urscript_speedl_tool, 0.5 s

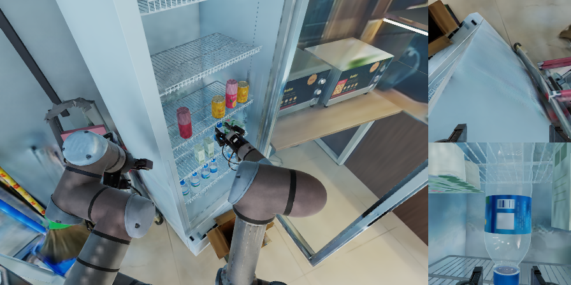R 31 679 737, -55 1 84, -84 1 -55, 54. L -284 594 439, -2 88 48, -100 -2 0, 87. Camera 1666, 0 73 68, 100 1 0

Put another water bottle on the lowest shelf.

speedl(in_tool([0.001, 0.000, 0.002, 0.00, -0.01, 0.01]), a=5) # right
rq_move(215) # right
speedl(in_tool([0.000, 0.000, 0.000, 0.00, 0.00, 0.00]), a=5) # left
rq_move(1) # left
